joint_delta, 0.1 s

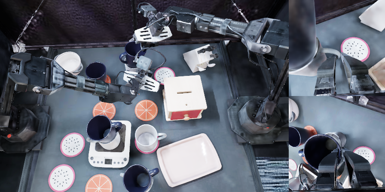R joints -36 15 -2 7 51 31, 281 -32 157, 17 39 -90, 38 -87 -30, 5. L joints 7 35 7 -98 -48 61, 224 -51 55, 78 -36 -52, -42 -91 0, 7. Camera -285 -27 839, 45 0 -89, -3 -100 -2

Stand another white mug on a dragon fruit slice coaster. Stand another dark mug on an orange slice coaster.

R497481469500532499495 L501501500495496500493
